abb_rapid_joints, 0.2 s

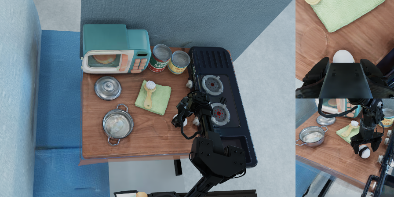R joints -17 13 23 3 51 -58, 298 -84 38, 1 -1 -100, 64 -77 1, 51. Camera -13 247 886, 40 -23 -89, -6 -97 22
MoveAbsJ [-16.5,13.2,23.5,2.9,50.9,-57.8], vmax, fine, tool0;
g_MoveTo 50.6;

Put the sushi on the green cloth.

MoveAbsJ [-16.2,14.7,23.4,2.9,50.7,-57.6], vmax, fine, tool0;
